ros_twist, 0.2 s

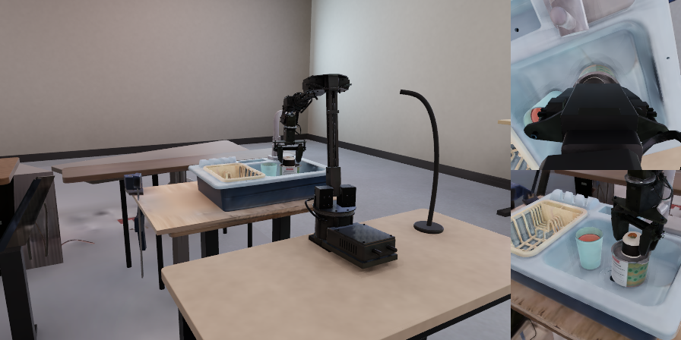R 329 -82 79, 1 0 -100, -37 -93 0, 45. Camera -678 559 326, 86 -45 -23, -46 -89 0

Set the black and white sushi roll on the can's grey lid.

twist: {linear: {x: -0.001, y: -0.001, z: 0.012}, angular: {x: 0.02, y: -0.05, z: -0.02}}
gripper: {position: 0.047}
